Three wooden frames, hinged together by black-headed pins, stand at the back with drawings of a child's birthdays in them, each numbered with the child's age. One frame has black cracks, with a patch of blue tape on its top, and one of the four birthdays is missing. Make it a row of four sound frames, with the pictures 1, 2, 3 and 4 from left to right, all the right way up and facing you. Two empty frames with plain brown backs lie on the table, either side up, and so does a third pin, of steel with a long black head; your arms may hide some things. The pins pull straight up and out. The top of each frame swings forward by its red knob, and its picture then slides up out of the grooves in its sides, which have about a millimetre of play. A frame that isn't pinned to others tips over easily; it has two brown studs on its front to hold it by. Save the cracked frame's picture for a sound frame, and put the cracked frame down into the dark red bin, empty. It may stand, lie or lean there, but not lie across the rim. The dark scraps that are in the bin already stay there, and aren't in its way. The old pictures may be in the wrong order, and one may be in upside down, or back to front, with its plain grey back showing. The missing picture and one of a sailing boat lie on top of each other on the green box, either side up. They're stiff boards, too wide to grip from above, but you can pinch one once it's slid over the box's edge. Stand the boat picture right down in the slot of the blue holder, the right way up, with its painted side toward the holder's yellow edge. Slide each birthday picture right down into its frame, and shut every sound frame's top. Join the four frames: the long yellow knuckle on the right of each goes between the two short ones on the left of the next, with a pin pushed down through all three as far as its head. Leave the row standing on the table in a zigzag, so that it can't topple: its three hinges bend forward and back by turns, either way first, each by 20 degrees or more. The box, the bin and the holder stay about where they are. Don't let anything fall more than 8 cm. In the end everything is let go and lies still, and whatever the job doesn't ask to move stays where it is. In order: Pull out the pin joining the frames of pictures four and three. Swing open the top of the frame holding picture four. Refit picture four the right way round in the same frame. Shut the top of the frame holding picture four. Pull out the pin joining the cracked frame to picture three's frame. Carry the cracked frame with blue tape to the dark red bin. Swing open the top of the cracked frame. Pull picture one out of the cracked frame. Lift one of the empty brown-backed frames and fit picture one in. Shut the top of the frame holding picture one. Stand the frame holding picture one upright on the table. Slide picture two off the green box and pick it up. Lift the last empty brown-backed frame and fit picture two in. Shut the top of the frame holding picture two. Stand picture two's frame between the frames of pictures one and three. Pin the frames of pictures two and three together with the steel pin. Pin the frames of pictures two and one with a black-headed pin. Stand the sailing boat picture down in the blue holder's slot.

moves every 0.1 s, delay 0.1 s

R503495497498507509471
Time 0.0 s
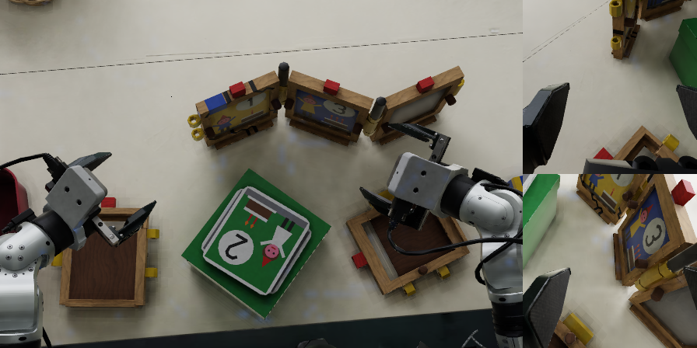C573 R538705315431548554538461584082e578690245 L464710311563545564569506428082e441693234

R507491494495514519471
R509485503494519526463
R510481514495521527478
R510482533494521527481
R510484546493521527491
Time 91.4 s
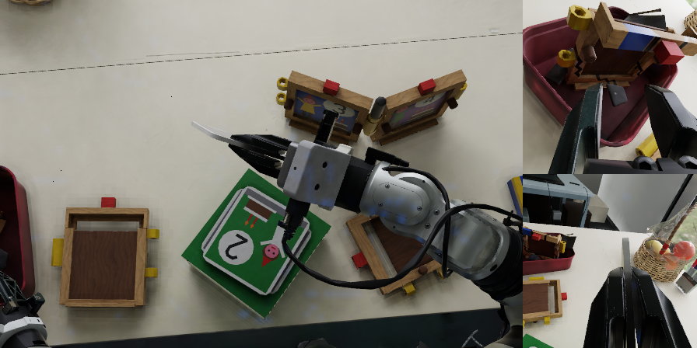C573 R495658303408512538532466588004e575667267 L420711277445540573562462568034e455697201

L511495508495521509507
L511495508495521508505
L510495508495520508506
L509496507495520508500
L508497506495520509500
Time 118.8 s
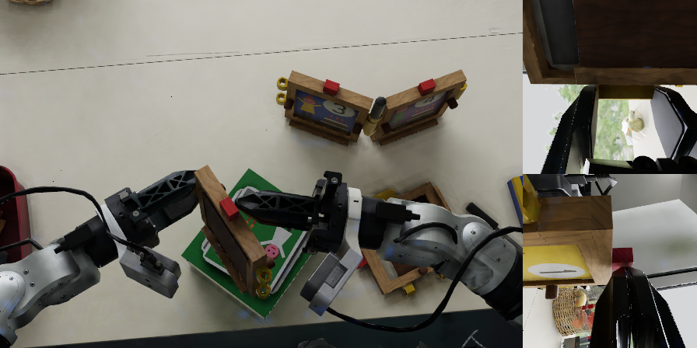C573 R497659288401494513508401514000e581671258 L491676301582512556497599484037e431661237

R498499499
R498500498
R499500498
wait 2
R512497499506502502514
R525495499512503503508
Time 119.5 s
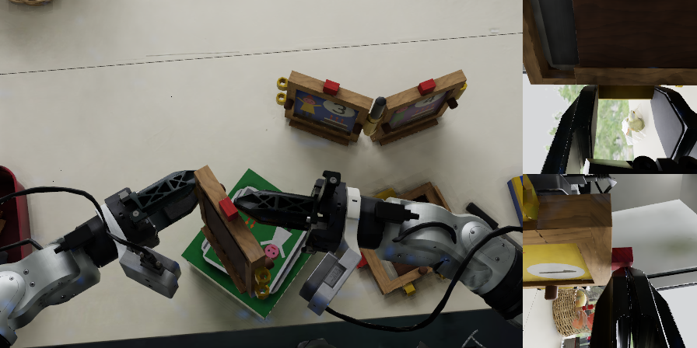C573 R497659288401494513508401513001e582671258 L491676301582512556496599484037e431661237

R525492497522507505513 L491493499490501493490
R516491496529510507507 L483485498480502486490
R508491492533511508513 L483482498473503481490
R506491492535512508509 L489482499472503480490
R506490492535512508506 L501488499471503480490
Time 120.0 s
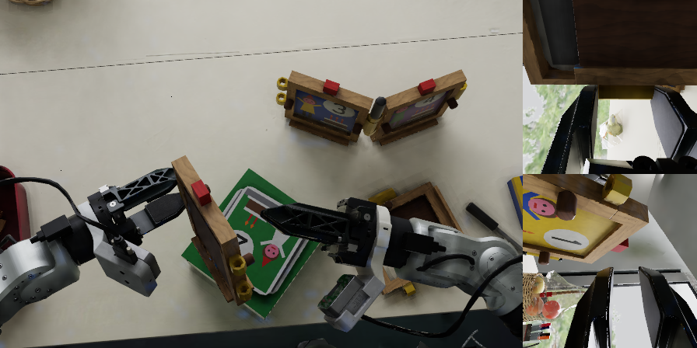C573 R504656285405475517520405475022e585673251 L486673300586512550512590458037e431660237

R506490492535512507500 L511493500471503479490
R505494496523509504500 L523500501471503479490
R504497499512506501500 L531505501471504480490
R503500502504503500500 L522505500480502488490
R502501502e499504498 L510503500490501495490
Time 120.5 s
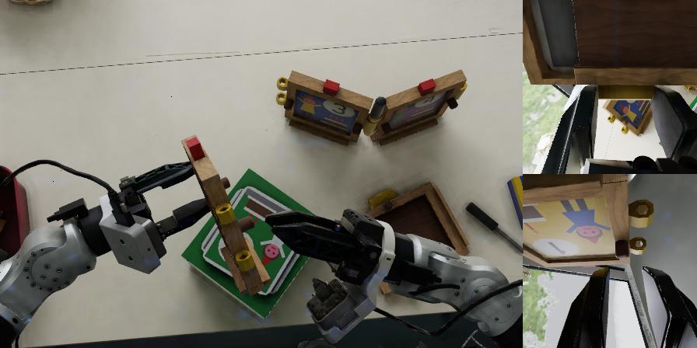C573 R505653283409463516524419447024e585678248 L494674301591504542531563429037e431664240

R502502503
R502502504 L500498500
R502502503 L500497501
R501501502 L500497501
L500498501
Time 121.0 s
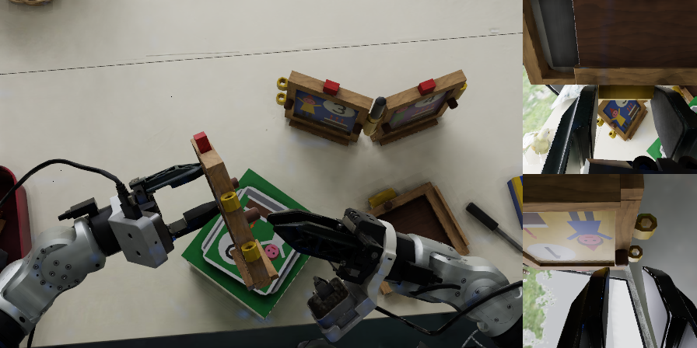C573 R505654283409463517523419446024e584679248 L495675301591504542532558425037e432665241

hold
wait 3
R496498501
R492497503499501500500
R490496503
R490497501498500501500
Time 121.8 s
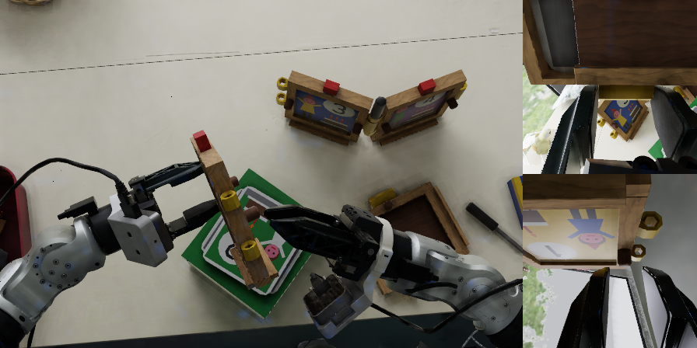C573 R504653284409463519522419446024e583680249 L495674301591504542532558425037e432665241

R491497500
R491497500
R491497500
R493497500
R496499500
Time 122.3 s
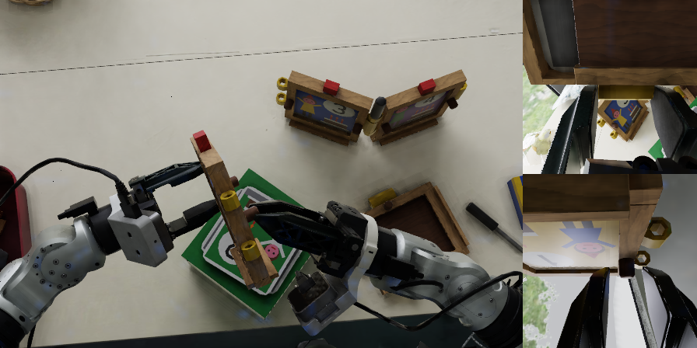C573 R501652285410462520523418447024e581681252 L495674301591504542532558425037e432665241

R498500499
R498500499500499500476
R498499498500499500476
R498499498500499500488
R499500499500500499490
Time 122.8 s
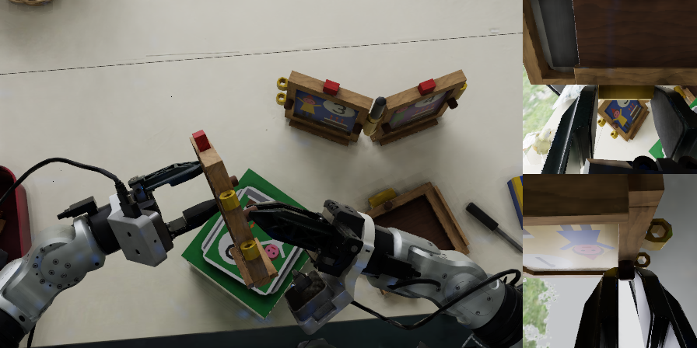C573 R500651285410462520523418447011e581681253 L495674301591503542532558425037e432665241

R499500499500499500490
R499500499500499500490
hold
hold
hold
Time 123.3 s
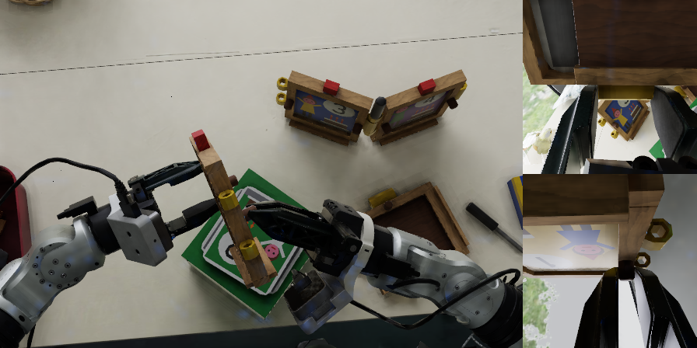C573 R500651285409462520522418447011e581681253 L495674301591503542533558425037e432665241

hold
L501500499500500500515
L501499499500500500515
L501499499500500500514
hold
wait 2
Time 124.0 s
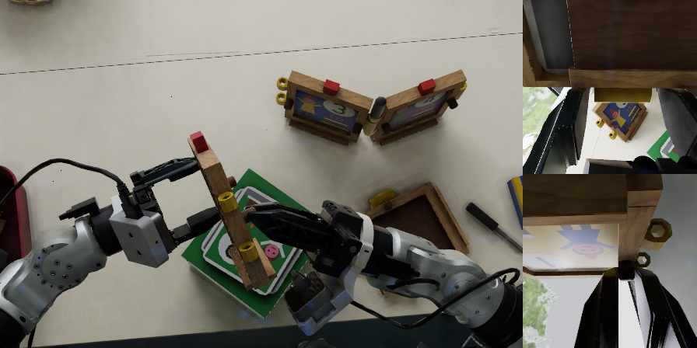C573 R500651285409462518523418447011e580681253 L496674301591504542532558425051e432665241

hold
L489498494498501497500
L480497488495503494500
L489493487488507487493
L504491490482510481493
R517480510491501505490 L515491492477512477490
R531463519482500508490 L520490490477513476494
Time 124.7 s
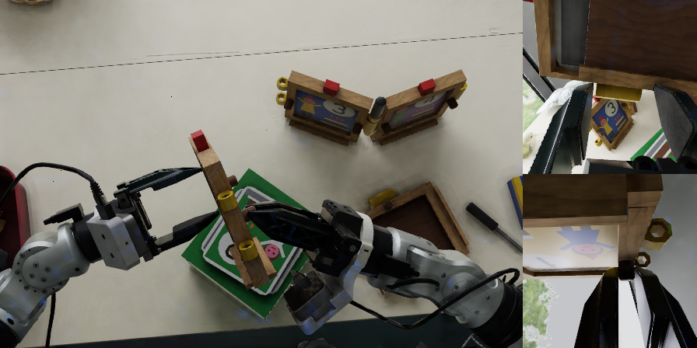C573 R501650286410462520523417449011e581680253 L494671297593491535535538414043e432666240

R538456524475498513490 L522490489477514477491
R537456523473495518490 L519495493475512478493
R530469520473491519490 L519494492475513478491
R525478518474489519490 L520494492475513478495
R519488515474488519490 L520494492476514479494
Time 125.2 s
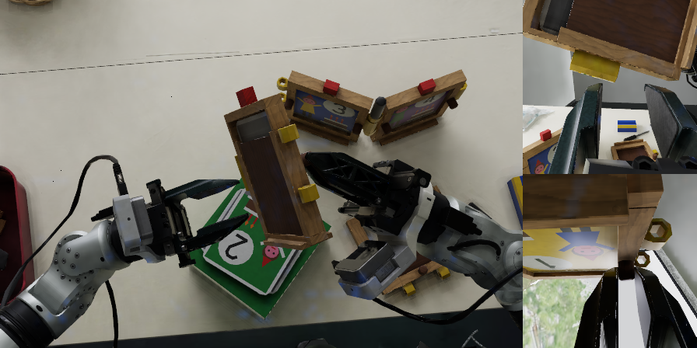C573 R514637296415457530541410488011e584673252 L503666294590464523524498403030e435674245

R515494513475487519490 L520494491476514478500
R511500511475485519490 L520494491476514478500
R510503511476485519490 L521494491477514478500
R509505510476485519490 L521495491476514479500
R509507510476485518490 L521495491476514479500
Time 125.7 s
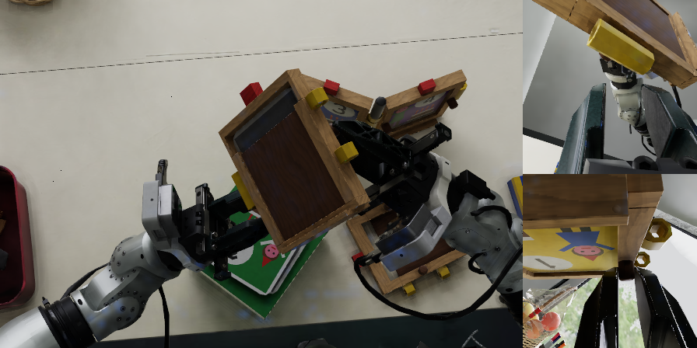C573 R518637300421448532560427532011e583676253 L512661291577440522499464407026e440683249

R509507510476485518490 L514499493484510487500e515523497
R509507509476485519490 L508502495492506494500e509516494
R508506509476485519490 L503503496498503500500
R508507509476484519490 L503502496
R508507511476484519490e494511499 L503504495
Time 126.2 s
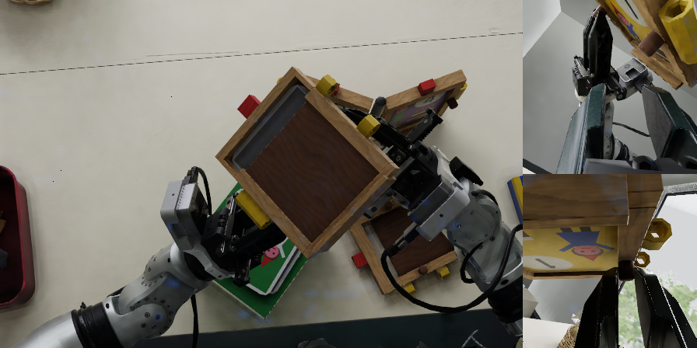C573 R520640303426442535564458565011e581680253 L515659290570433525487453413026e444689249

R508508511476485519490 L503504496
R507508510476485518490 L503503496
R507507509477485518490 L502502497e503507495
R505512508478484520490 L501501498e503508494
R502517507479485521490
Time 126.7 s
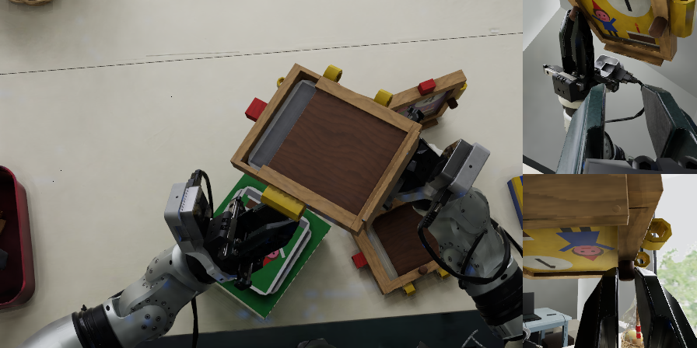C573 R523644308433438542551503586011e579685252 L516661289571434525485452413026e445690248

R498526506481485523490
R494532504484485524490
R488543501487486526490
R485551499490488528490
R488535498495493518490
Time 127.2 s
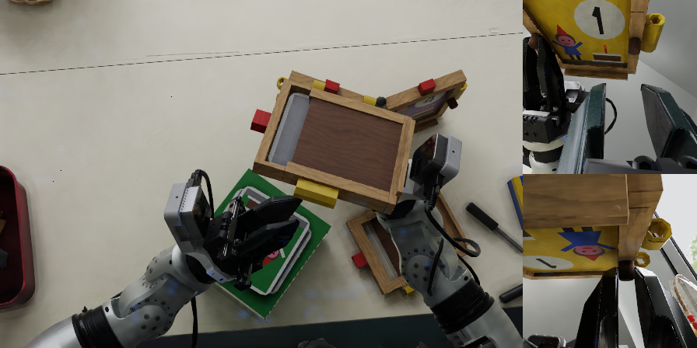C573 R522658311448429547522543588011e571694251 L516660289571434524485453413026e445691247

R494516498499497507490 Le502505496
R498501497 Le502505496
R498498497
R497498497
R497498497
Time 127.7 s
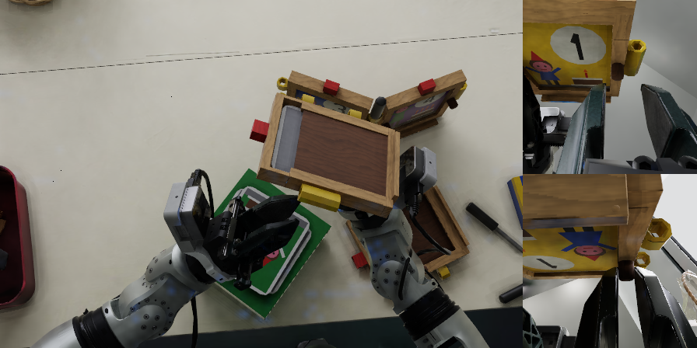C573 R521665311455425549514548586011e564699249 L516660289571434524486452413026e446692247

R498498497
R498498498
R499498499
hold
hold
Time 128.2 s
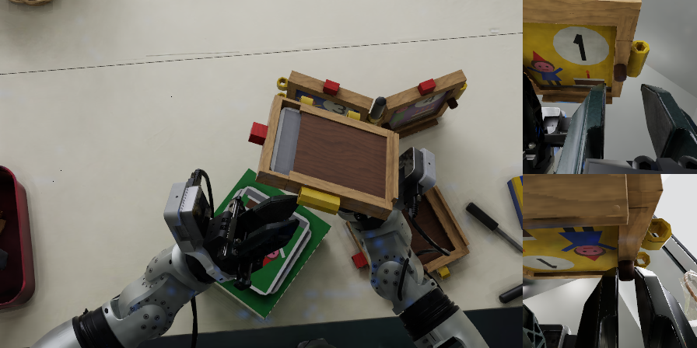C573 R520665311455425548513548587011e564699249 L516660289571434524486453413026e446692247

L507494502501500500500
L514488505502501500500
L515488505
L512493504
L506497502
L503498500
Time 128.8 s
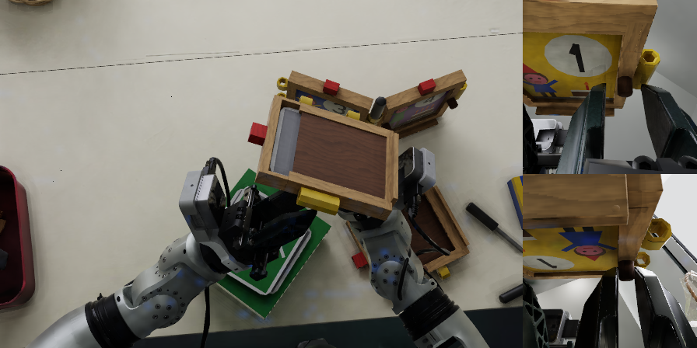C573 R520664310455425548513547587011e564699250 L520656291571434523485454413026e449693251

L502500500500500500474e503503499
L501499499501500500474e503503499
L500499500501500500487
L500500500500500501490
L500500500500500500490
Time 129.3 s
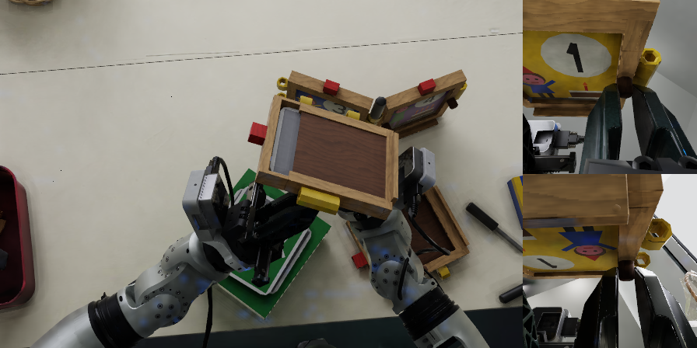C573 R520664311454425548513547587011e564699250 L521656291571434522485454412011e450693251

L500500500500500500490
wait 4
R500500500499500500515
R500500500499500500515
R500500500500500500512
hold
hold
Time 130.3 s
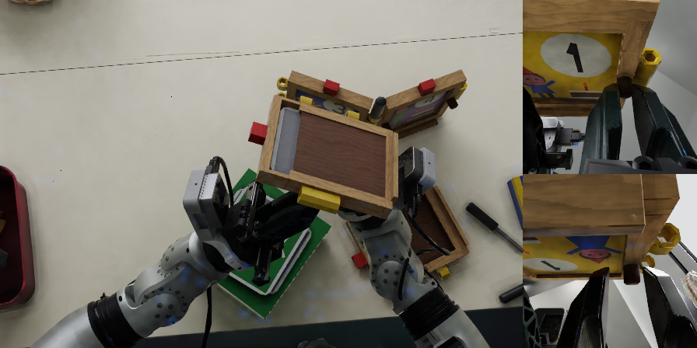C573 R520664310454425548513547587024e564699249 L521657291572434523485454413011e450693251

hold
hold
R509510493499502496500
R517520486498503493500
R521516486496505486500
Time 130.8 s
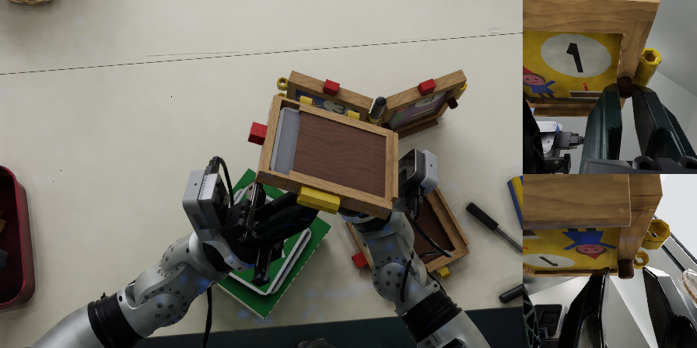C573 R522667310453427549515548586024e566698248 L521656291572434523485454413011e449693251

R520505491496506483500
R519498495496507480500 L494493507499496507490
R517497497495507481500 L488487514497492514490
R518498498495507480500 L483491519495489519490e476475497
R518499498495507480500 L483497519495489519490e479479494
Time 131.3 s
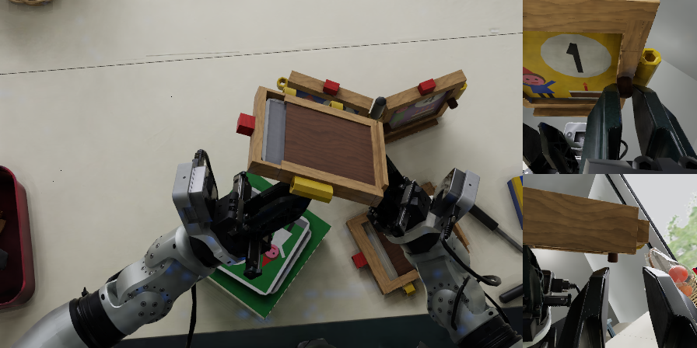C573 R530670307440446558537546581024e579691240 L518655294577443529496451413011e445689251

R519501498495508480500 L482511520495489519490
R519501498495508480500 L481522521496488520490
R520502498495508480500 L481530522495487520490
R521503499495508479500e512471486 L480533523495487520490
R521505500495508480500e509472487 L479533524496487520490e493493492
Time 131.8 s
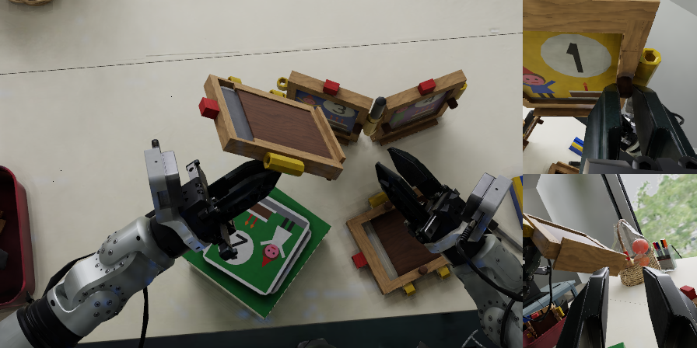C573 R537673306433472568558536573024e588677234 L510662301584469545525447419011e438681247

R521505500496508479500 L478534525496487520490e495495493
R521506500497508478500 L478533525496486521490
R521507500497508479500 L477534525496486522490
R522506501498508479500 L477534524496486522490
R522506501498508479500 L477534524496486521490
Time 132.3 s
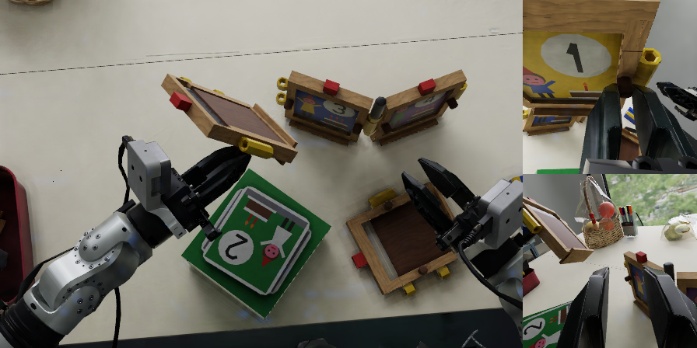C573 R545680305436500577575521563024e591664230 L501677310579498561553453429011e435678244

R521504502498508479500 L476534524496486521490
R521503503499508478500 L475534525496486522490
R513498504501505485500 L474534525496486522490
R508496504502502492500 L474535524496486522490
R504497503 L474535524496486522490
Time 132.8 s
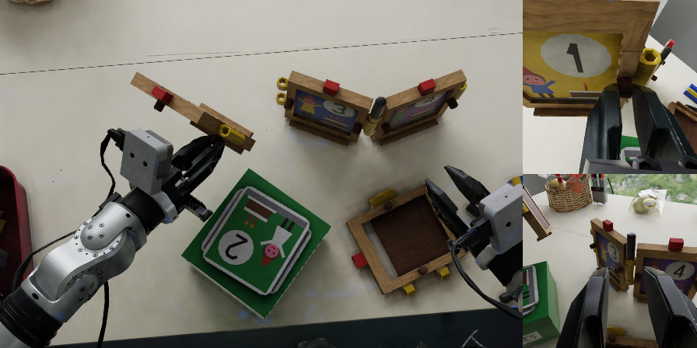C573 R552684305446520582583501555024e591657227 L491694319562527574578470445011e436676247

R504499502 L474534524496486522490
R504499502 L473533524496486522490
R504499502 L473531522497486521490
R504500501 L478522517498489516490e508506508
R503500501 L482518513499492511490
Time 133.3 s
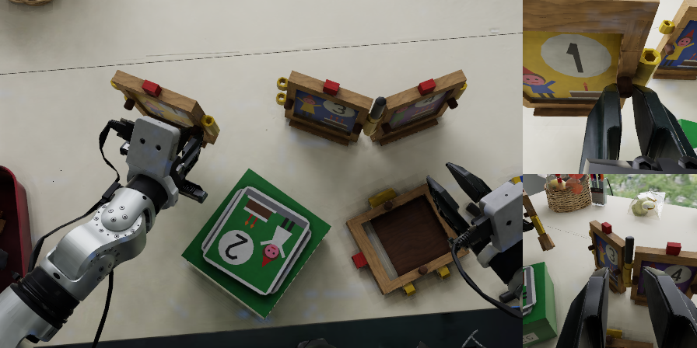C573 R553684306447520582584500555024e591657227 L483708326540547579591490460011e439678252

L485515511500494508490
L485514510501494507490
L488514508500495506490
L490510507500496505490
L490507506501496504490
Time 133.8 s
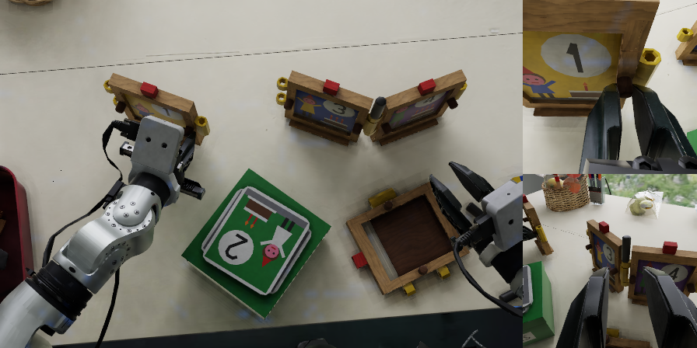C573 R553684306447520582584499554024e591656227 L480714328533551579593497464011e442681254

L491505506501497503490
L493504505502497501490
L494506504
L494505504
L494502504
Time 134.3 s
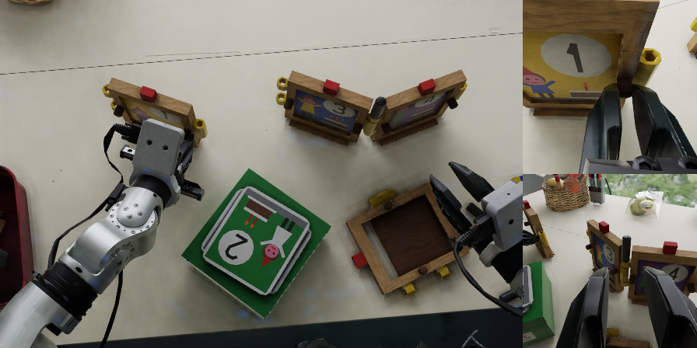C573 R553684306447520582584499554024e591656227 L479718328530552580594498466011e443682254

L494501503
L494501502
L494500502
L494500502
L495501502
L495500502
L496500501
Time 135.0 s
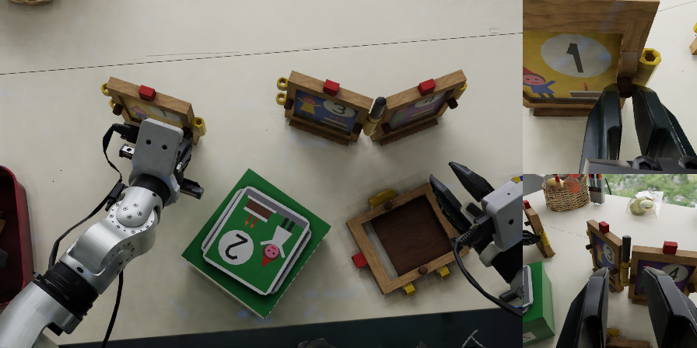C573 R553684306447520582584499554024e591656227 L478718329530550581594499466011e443683254

L498500500
hold
hold
hold
hold
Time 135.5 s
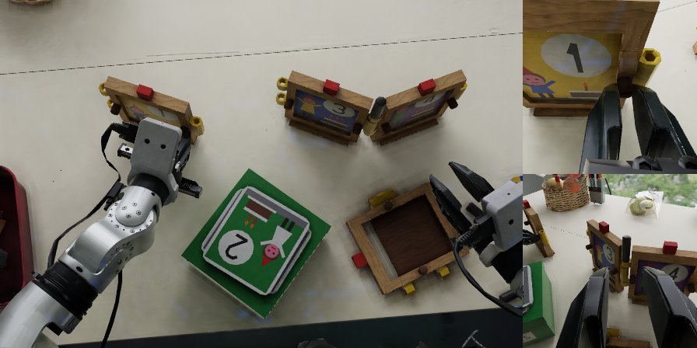C573 R553684306447520582584499554024e591656227 L478718329529551581594499467011e443683254

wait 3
L499499499
L498499498
L499499498
hold
L502499499
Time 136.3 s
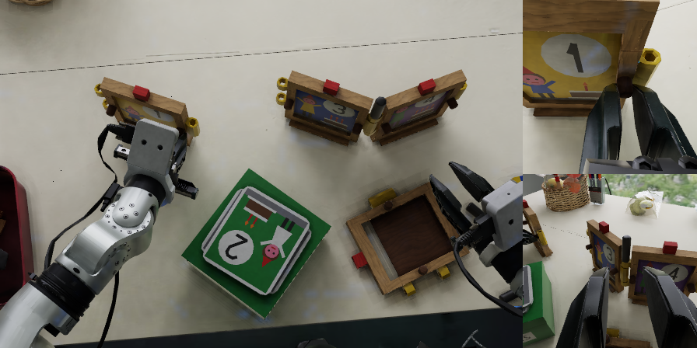C573 R553684306447520582584499554024e591656227 L477718329528552581594500467011e442682253

L502500500
L502500500
hold
hold
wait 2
R487521499496496499507 L501500500500501499515
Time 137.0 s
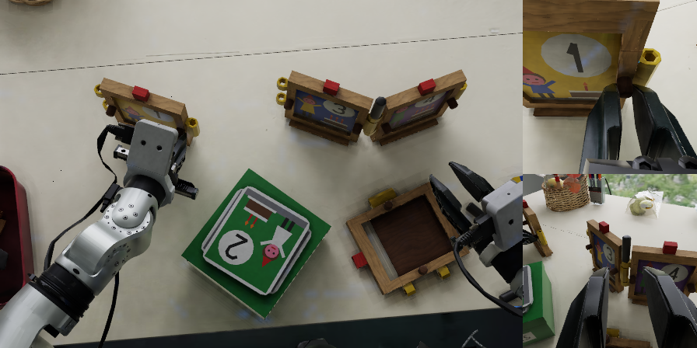C573 R553684306447520582584499554024e591657228 L477718329528551581595500467011e442682253

R474541499493493498507 L501500500500500499515
R462549497487489496508 L497493486500500496512
R457557491480488496505 L491486473499499493500
R450558484473484491500 L493483466497498483500
R448542487477483491500 L501483469496497474500
